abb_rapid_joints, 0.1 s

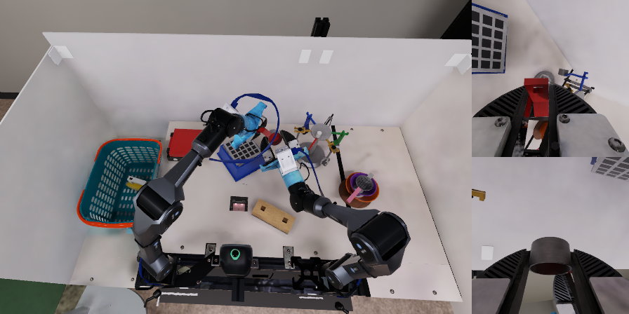R joints 34 91 -35 20 -54 -27, 407 -80 373, 94 33 1, -32 91 -26, 50. L joints -36 107 -110 -4 55 -80, 422 -27 403, 52 -43 -74, 52 -52 67, 20. Camera -89 29 1077, 50 3 -86, 4 -100 -1
T_ROB_R: MoveAbsJ [34.3,91.1,-35.0,19.6,-53.7,-27.3], vmax, fine, tool0;
T_ROB_R: g_MoveTo 49.7;
T_ROB_L: MoveAbsJ [-35.9,107.2,-109.5,-3.8,55.3,-80.3], vmax, fine, tool0;
T_ROB_L: g_MoveTo 19.7;

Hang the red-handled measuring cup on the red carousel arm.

T_ROB_R: MoveAbsJ [34.0,90.9,-34.8,18.2,-53.7,-26.2], vmax, fine, tool0;
T_ROB_R: g_MoveTo 7.9;
T_ROB_L: MoveAbsJ [-35.7,107.5,-109.7,-4.3,55.2,-79.9], vmax, fine, tool0;
T_ROB_L: g_MoveTo 0.0;
